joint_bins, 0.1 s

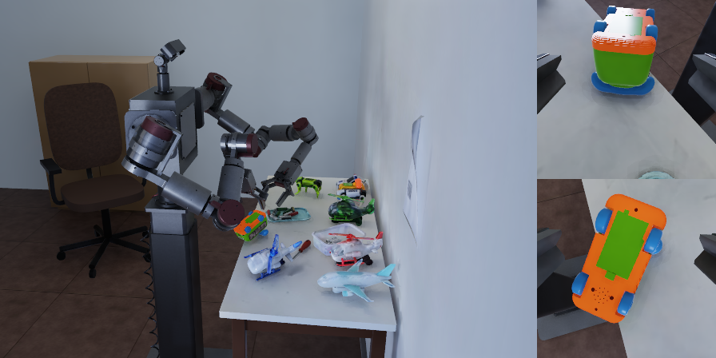R joints 150 -80 -118 -108 59 111 6, 272 -50 136, 16 51 -85, 95 -30 0, 83. L joints 29 89 -59 -49 -87 91 77, 320 40 113, -45 -69 -57, -84 55 0, 82. Camera 515 -1774 879, -10 93 -34, 99 11 0

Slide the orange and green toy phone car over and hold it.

128 128 128 128 128 128 128 255 128 129 128 127 128 128 127 253
